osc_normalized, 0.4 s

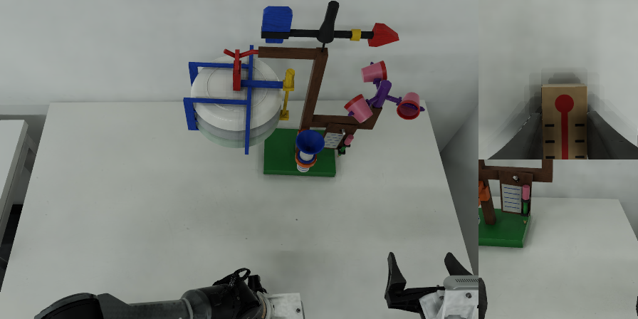R 190 -296 212, 94 -2 -34, -1 -100 2, 87. L 134 -47 15, 3 -26 -97, -100 -7 -1, 23. Camera -12 5 912, 50 0 -87, 0 -100 0

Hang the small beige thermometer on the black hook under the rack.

[0.000, 0.000, 0.000, 0.000, 0.000, 0.000, -1.00, 0.009, -0.003, 0.092, -0.003, -0.006, -0.008, 0.70]
